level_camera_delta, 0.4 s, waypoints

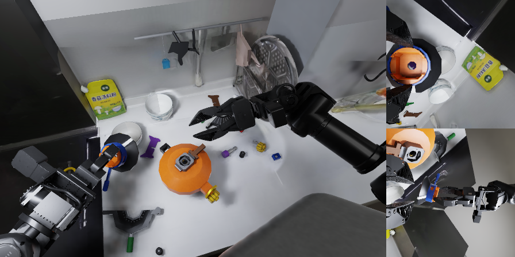R 4 500 337, -94 27 -23, -35 -75 56, 30. L -250 575 291, 4 64 77, 66 -60 46, 66. Camera 766, 0 83 56, 100 0 0

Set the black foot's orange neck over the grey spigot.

R447519520461509505498 L509458501535502482458
